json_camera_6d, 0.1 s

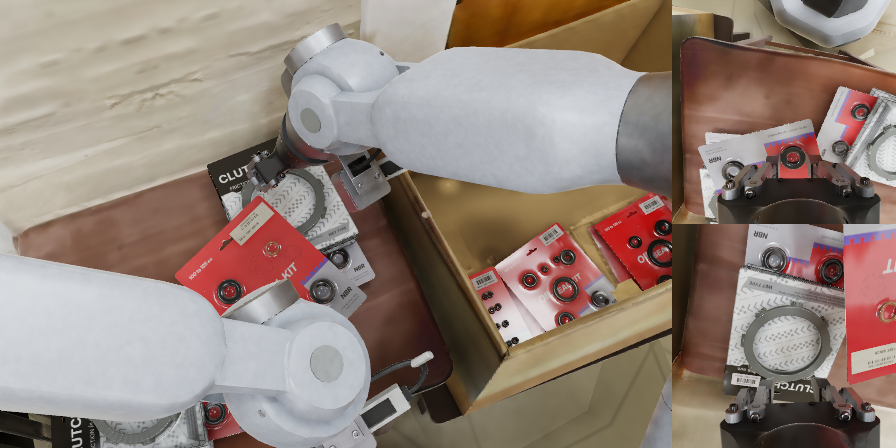R -82 -61 863, -33 17 93, -76 54 -37, 42. L -61 127 742, -13 10 99, -84 52 -16, 28. Camera 875, 0 -38 -93
{"right": {"position": [-0.082, -0.061, 0.863], "rotation": [0.565, 0.823, 0.046, -0.757, 0.540, -0.368], "gripper": 0.042}, "left": {"position": [-0.061, 0.127, 0.742], "rotation": [0.530, 0.848, -0.023, -0.839, 0.520, -0.162], "gripper": 0.028}}

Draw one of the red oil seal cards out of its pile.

{"right": {"position": [-0.086, -0.070, 0.859], "rotation": [0.556, 0.829, 0.061, -0.760, 0.537, -0.366], "gripper": 0.042}, "left": {"position": [-0.105, 0.105, 0.754], "rotation": [0.705, 0.695, 0.141, -0.673, 0.719, -0.177], "gripper": 0.000}}
